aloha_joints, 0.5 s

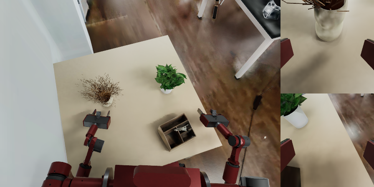R joints 100 -76 -76 -110 38 70 -4, 496 -357 124, 80 28 -53, 13 -95 -30, 92. L joints -72 -94 116 -131 24 61 -14, 477 344 70, 82 -9 -57, -9 -100 2, 92. Camera 21 55 1321, 44 2 -90, 4 -100 0
[-1.254, -1.639, 2.026, -2.288, 0.421, 1.070, -0.253, 0.99, 1.744, -1.321, -1.335, -1.921, 0.669, 1.222, -0.069, 1.00]

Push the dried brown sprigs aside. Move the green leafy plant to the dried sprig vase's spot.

[-1.272, -1.636, 2.043, -2.283, 0.426, 1.104, -0.239, 0.99, 2.039, -1.276, -1.603, -1.418, 0.971, 1.061, -0.607, 1.00]
